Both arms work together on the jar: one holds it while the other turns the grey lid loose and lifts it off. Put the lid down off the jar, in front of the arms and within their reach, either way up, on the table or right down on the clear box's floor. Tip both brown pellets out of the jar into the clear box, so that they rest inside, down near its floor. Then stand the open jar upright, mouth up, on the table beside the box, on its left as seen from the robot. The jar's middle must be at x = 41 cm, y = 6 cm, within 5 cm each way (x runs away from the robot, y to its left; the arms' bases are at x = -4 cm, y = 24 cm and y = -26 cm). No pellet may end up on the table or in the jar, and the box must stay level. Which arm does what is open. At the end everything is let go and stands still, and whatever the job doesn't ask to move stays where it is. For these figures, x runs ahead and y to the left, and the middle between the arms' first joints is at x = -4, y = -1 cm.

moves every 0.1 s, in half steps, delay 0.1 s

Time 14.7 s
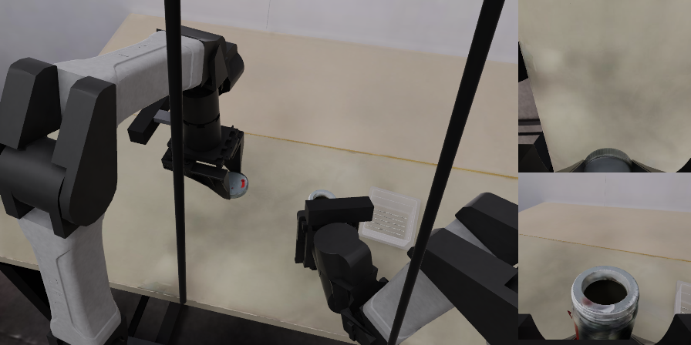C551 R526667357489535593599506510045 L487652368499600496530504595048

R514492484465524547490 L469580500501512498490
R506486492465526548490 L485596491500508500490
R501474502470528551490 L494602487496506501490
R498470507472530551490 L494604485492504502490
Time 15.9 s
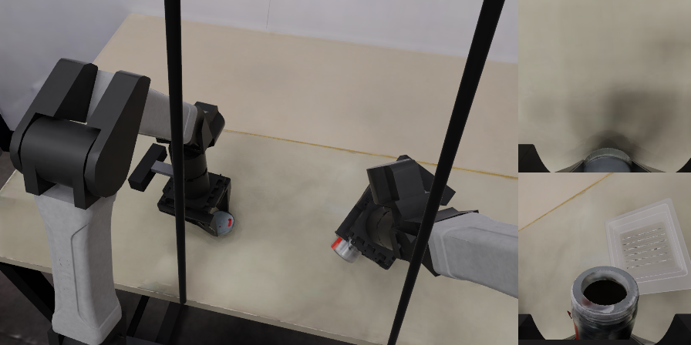C551 R540666350492579561580542456045 L482683369500600498534501594048

R489492507498504509490 L497510497
R492492508500504506490 L497510497
R494492508502504506490 L497510497
R495494505 L497510497
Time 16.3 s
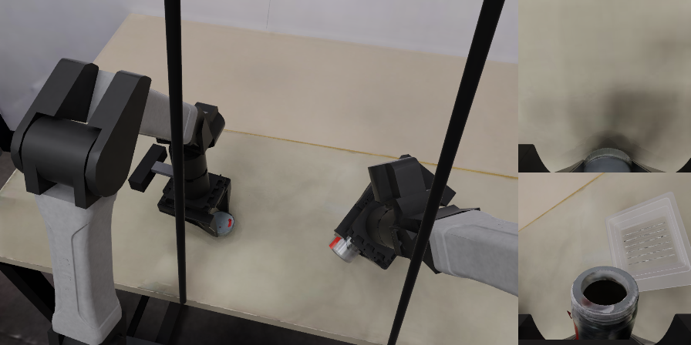C551 R539665350490579560578544455044 L482683369500600498534502594048

R495496505 L497508497
R495494505
R495496505
R495496505
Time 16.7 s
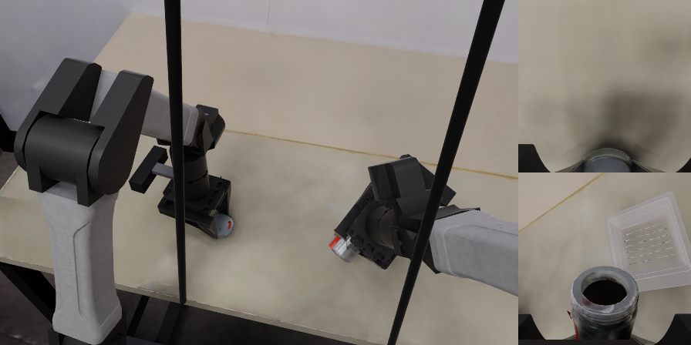C551 R539665350490579560578544455044 L482684368500600497534503594048

R495496505
R495496505
R495496505
R495496505
R497496505
R497496505
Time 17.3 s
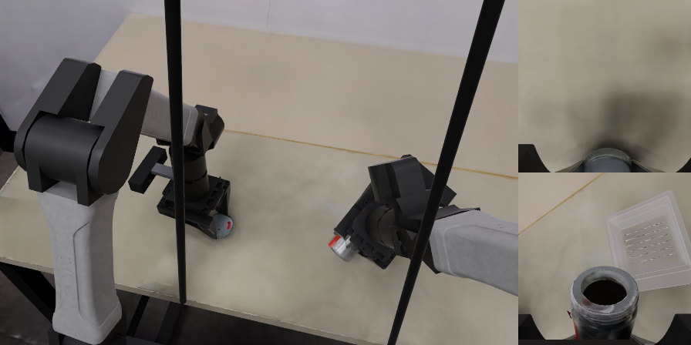C551 R538665350490579560576545454044 L481684368500600497534503594048

R499498502
R499496504
R499498502
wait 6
R499498504495498505490 L500500500500500500527
R499500504489498513490 L500500500500500500527
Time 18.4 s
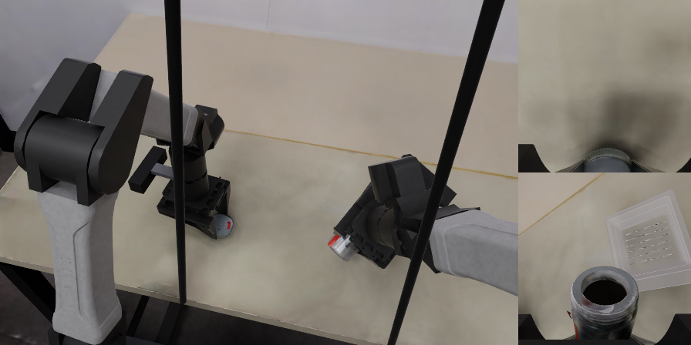C551 R538664351489579561576546454044 L481684368500600497534503594051

R499502504479498524490 L500500500500500500519
R498514499469498533490
R495516495463496539490 L500492500
R492512494462496545490 L500484500
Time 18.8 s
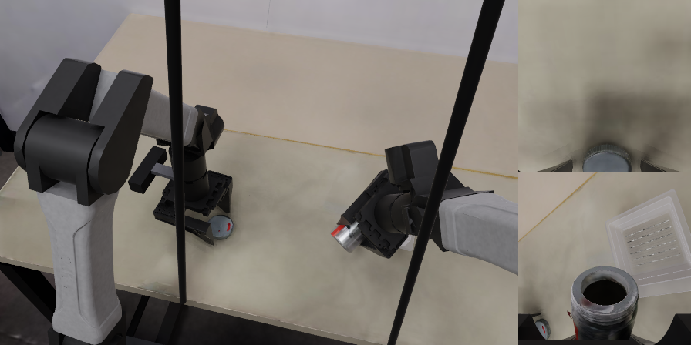C551 R540663353481582554569550448044 L481684368500600497534503594074

R490504494465496547490 L500462500
R490498494465494548490 L499440504
R490494494463494549490 L496414518507500496500
R491490496465494548490 L496392538517500493500
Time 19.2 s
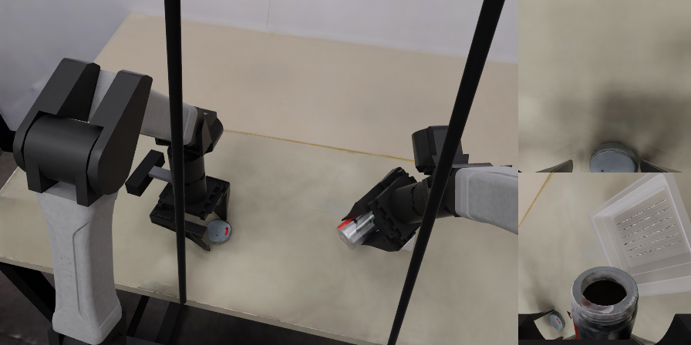C551 R541663354463584539557554438044 L480683364498599490534510593074

R491486498467494548490 L491386546519502493500
R493486498471494547490 L490392540517502495500
R493492496480494534490 L496420532515502496500
R497492495481494532490 L499436527514502496500
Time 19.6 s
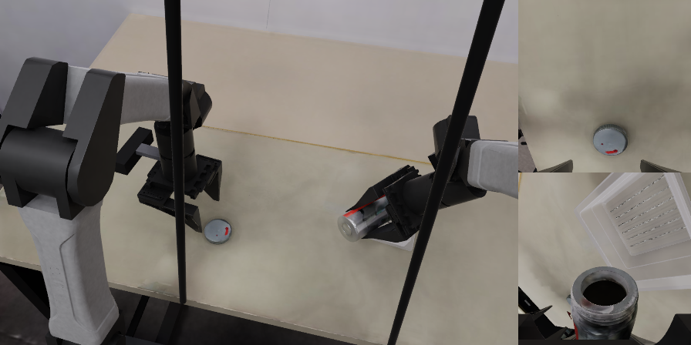C551 R542660356444579525543554428044 L477670367499600492534508594074

R499492496478494533490 L500444523512502497500
R507492502474494536490 L502450522512502497500
R509494504475494538490 L504456524514502496500
R510492508477494539490 L506460521514502496500
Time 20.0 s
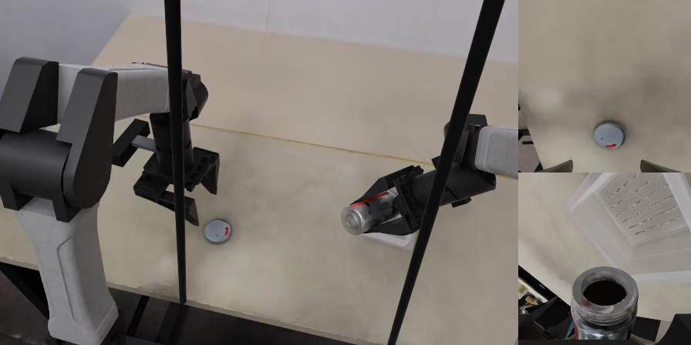C551 R543657357432572515535550420044 L476667367499600492534508594074

R510492508481496536490 L505460519514500496500
R507496504489496528490 L505460519514500496500
R505498505490496525490 L505462519514500496500
R505500503490496523490 L505464519512500497500
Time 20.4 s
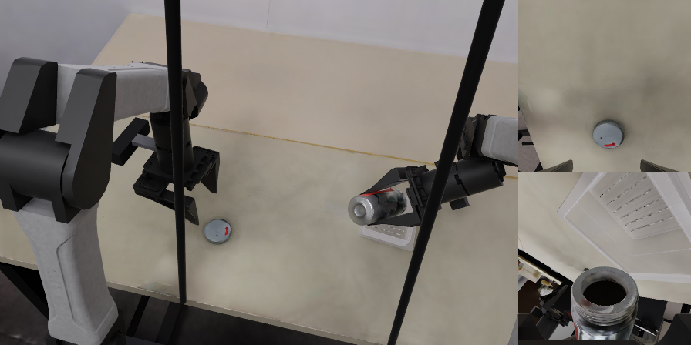C551 R545655359421561508527546415044 L476667368499600492535508594074

R507504504487496522490 L505464517512500497500
R509506502489498520490 L505464519512500497500
R509506502491498519490 L505464519512500497500
R509506502489498520490 L505464519512500497500
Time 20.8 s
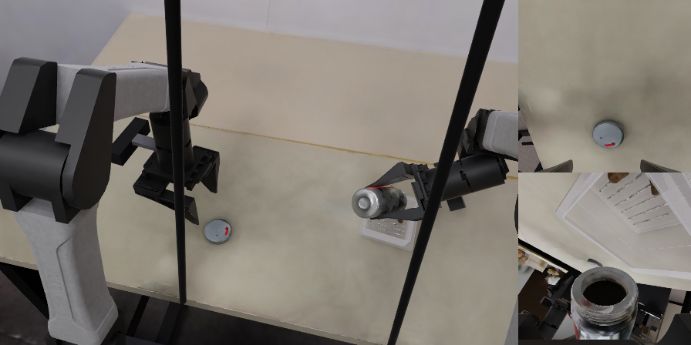C551 R546653360415553503523542412044 L476666368499600492535508594074

R506510500491498515490 L505464519512500497500
R503514497496498509490 L505464519512500497500
R500514494497498505490 L505468517512500497500
R500514494 L503480510508500498500
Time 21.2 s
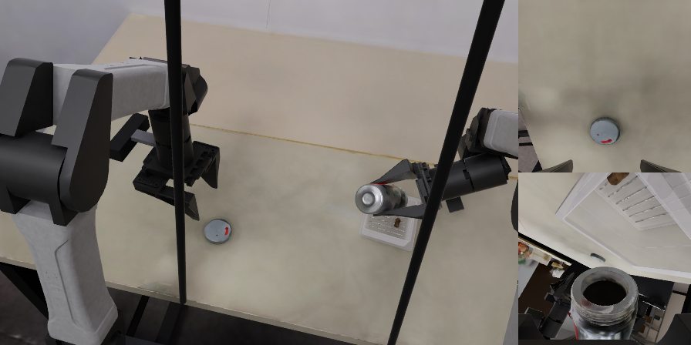C551 R547652361412548502521541411044 L477664369500600496535504594074

R500514494 L501492504
R500516494
R500516492495498503490
R500516492495498503490
R500516492495498503490
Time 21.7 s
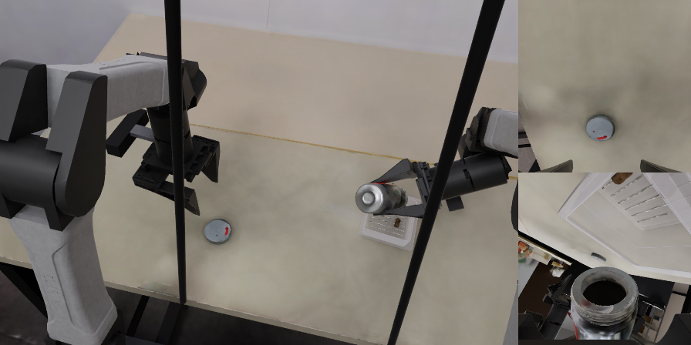C551 R547652361412548502521542412044 L477662370500600498535502594074

R500516492495498503490
R500516494495498503490
R500516494495500503490
R500518494495500503490
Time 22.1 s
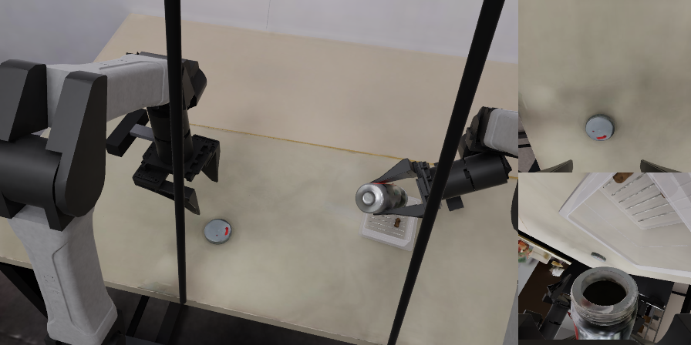C551 R547651361412548502521543412044 L477662370500600498535502594074

R500518492493500504490
R500518492492500502490
R500520492492498502490
R500520492492498502490
R500520492492500502490
R500518492494500502490
R500518492492498502490
R499518490492498502490
R499518490492500502490
R500520492494500502490
R499520490492500502490
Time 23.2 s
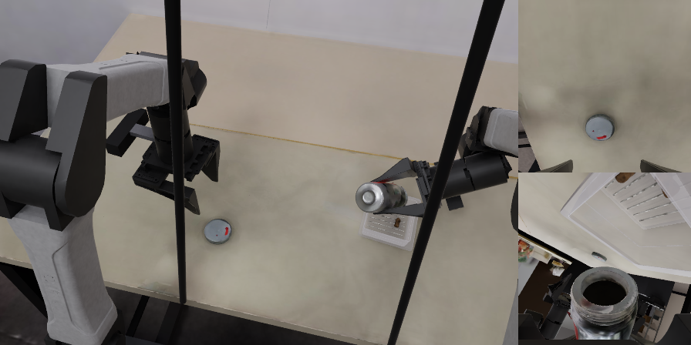C551 R547651362412547502521543412044 L477662370500600498535502594074

R499518490492498502490
R499518488492498502490
R498516492502498491490
R497514495509498481490
R491510496525498460490
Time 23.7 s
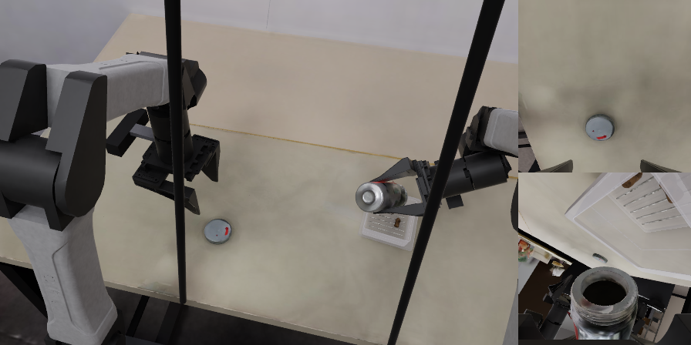C551 R547652363413549504522546414044 L477662370500600498535502594074

R486498493535500445490
R467504507540500433490
R455520516537502430490
R452546521533506427490
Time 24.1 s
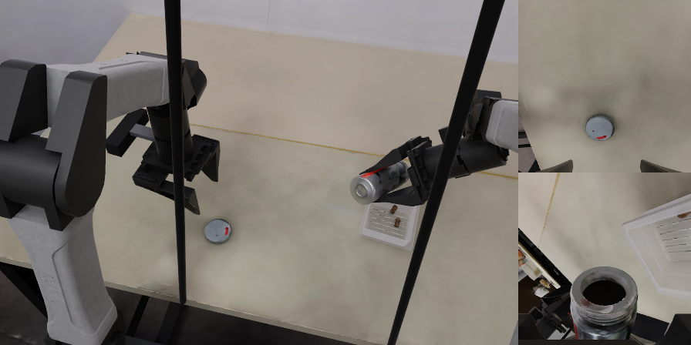C551 R545650368428566523537564433044 L477662370500600498535502594074

R456564520530510426490
R463568526534514425490
R469566533540514423490
R472564536543516420490
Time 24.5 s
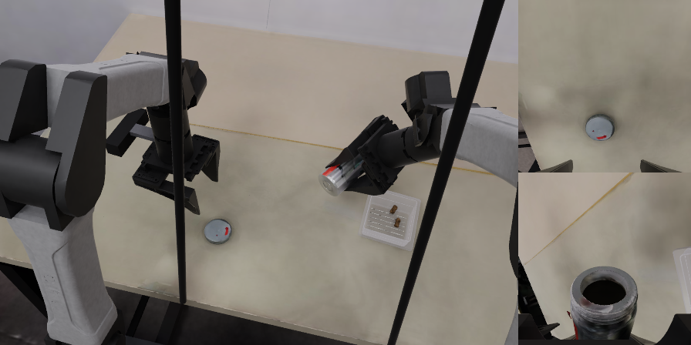C551 R533654376452576544559565452044 L477662370500600498535502594074

R477564537545516420490
R483562536546516417490
R491566537546516417490
R505584528542516416490
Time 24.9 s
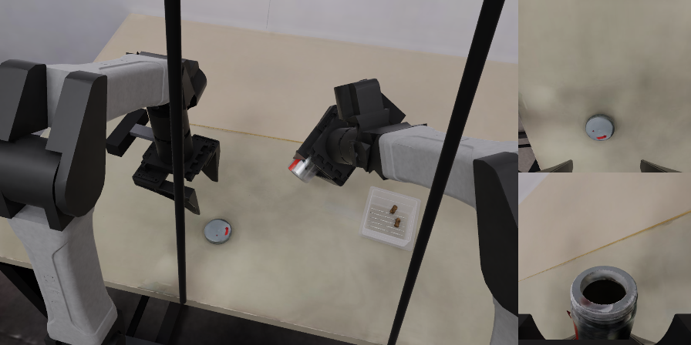C551 R520655387477567571577556471044 L477662370500600498535502594074

R520606513535518414490
R529612501531518413490
R529604499529516416490
R533594491526514419490
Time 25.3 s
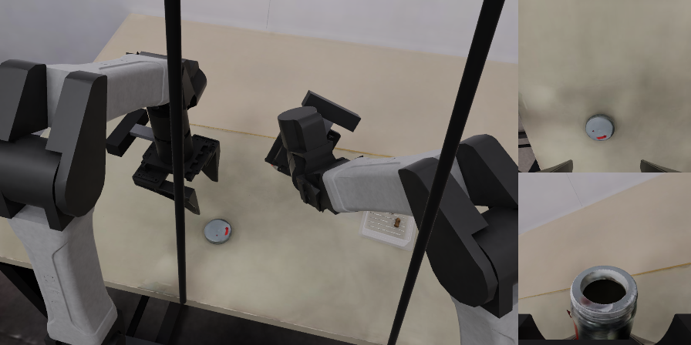C551 R514660395499544590591538482044 L477662370500600498535502594074

R537590482521514422490
R541592477511514431490
R539592475505512439490
R533590477495510452490
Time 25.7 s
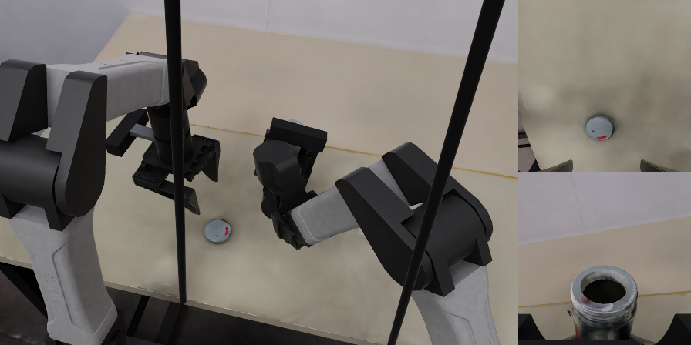C551 R512665398512521597597518484044 L477662370500600498535502594074

R528586480488508464490
R519570485487506474490
R509550494492504484490
R505534495495502489490
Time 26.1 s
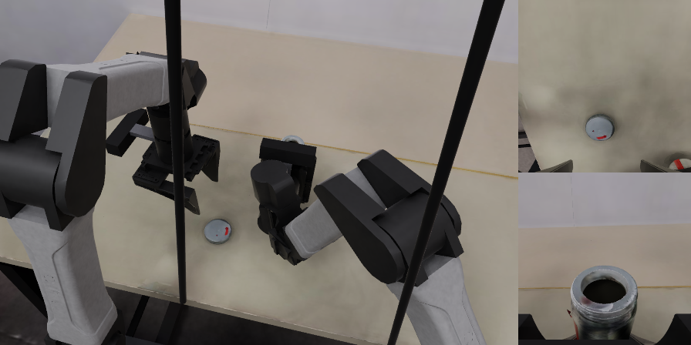C551 R515674397517521596598504481044 L477662370500600498535502594074

R506532490495502489490
R509534487493502489490
R509536487493502489490
R509536487493502489531
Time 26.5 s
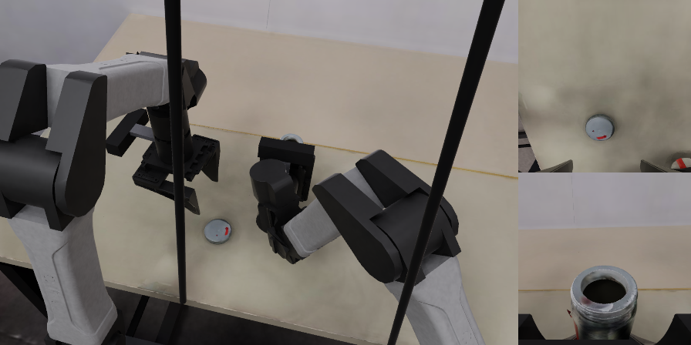C551 R515673398517520596598504482044 L477662370500600498535502594074

R509536487493502489531
R509536485493502489523
R509536485493502489500
R509536485493502489500
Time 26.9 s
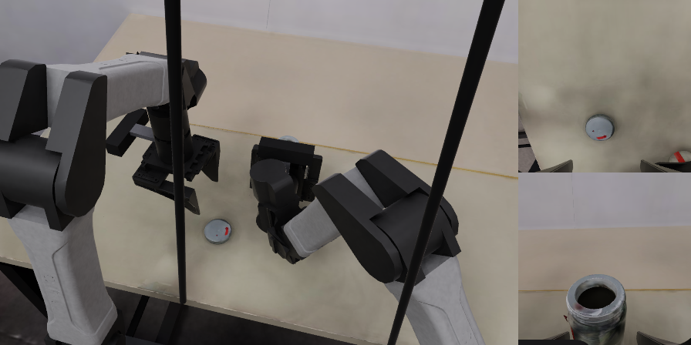C551 R515673398517520597598504482075 L477662370500600498535502594074

R509538485493502489500
R509538485493502489500
R509510479491504490500
R507484471491504490500
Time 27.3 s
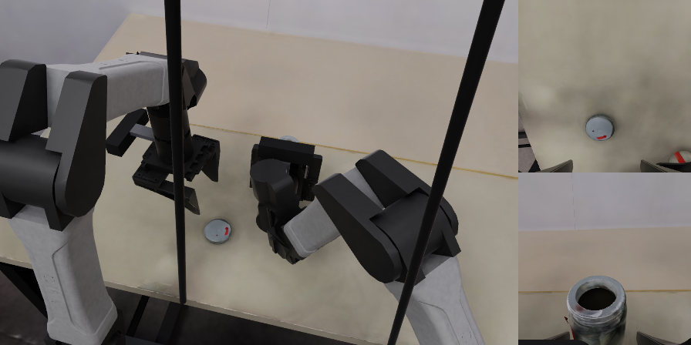C551 R515673398517520597598504482075 L477662370500600498535502594074

R500448444491502488500
R489408420494502491500
R481398397494502491500
R480410385494504493500
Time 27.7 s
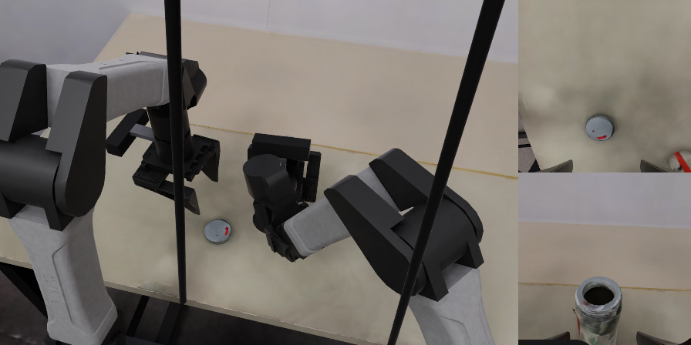C551 R513665391518525595598497483075 L477662370500600498535502594074

R496456414496506493500
R511492449497508495500
R524518473496508493500
R529524478494508491500
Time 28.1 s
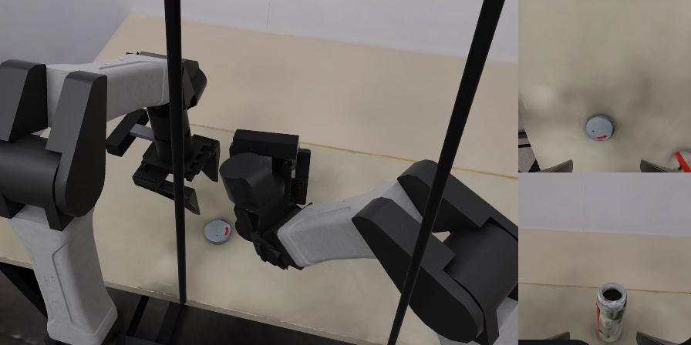C551 R508654381516525596599498484075 L477662370500600498535502594074

R526520481496506493500
R522518482496506493500
R522520482496506493500
R522518482496506493500
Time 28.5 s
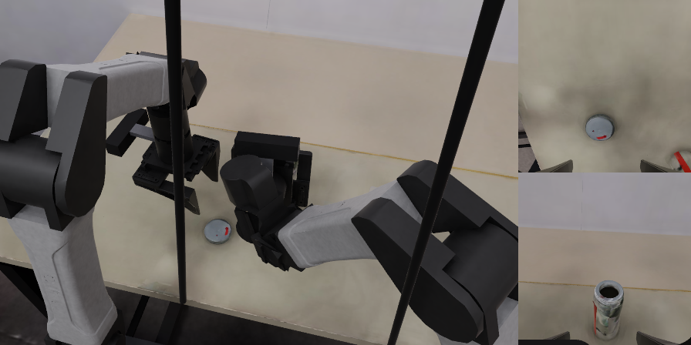C551 R508654380517525595599497483075 L477662370500600498535502594074

R520518482494504493500
R520518482494504493500
R520518482494504493500
R518516483496504493500
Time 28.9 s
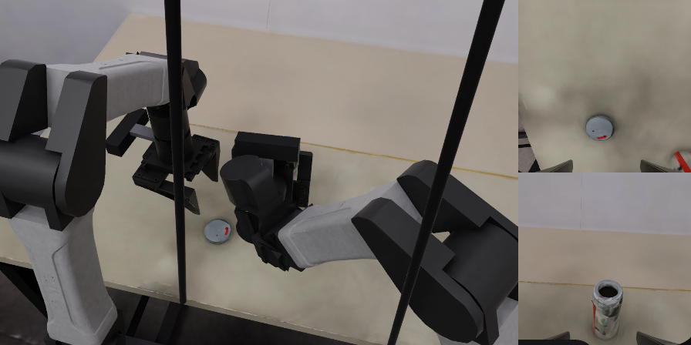C551 R509654380518525595598497483075 L477662370500600498535502594074

R518516483496504493500
R518516483496504493500
R521516484496504493500
R521516484496504493500
R518516483496504493500
R518516483496504493500
R520516482496504493500
R521516484496504493500
R521516484496504493500
R518516483496504493500
R518516483496504493500
R518516483496504493500
R521516484496504493500
R521516484496504493500
R517512485497504495500
R513510488497502495500
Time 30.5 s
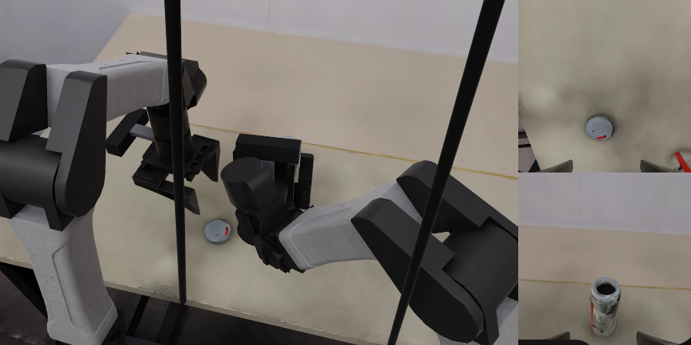C551 R509655379518526595598496482075 L477662370500600498535502594074

R513510488497502495500
R513510488
R513510488
R513510488
R510506491
R507500494
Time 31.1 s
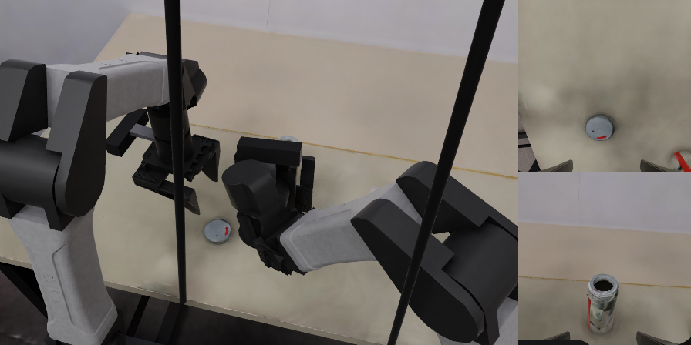C551 R510657378519527595598494482075 L477662370500600498535502594074

R503496497
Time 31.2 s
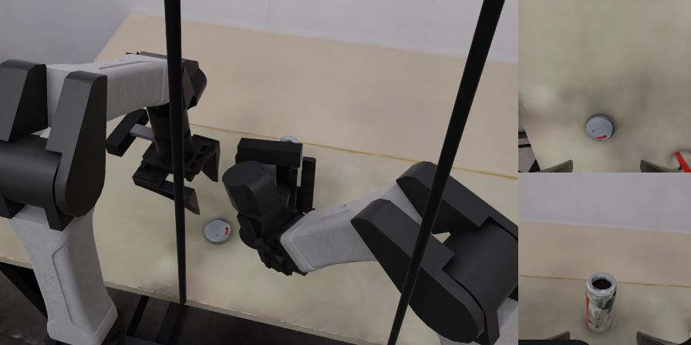C551 R511657378519527594598494482075 L477662370500600498535502594074

done
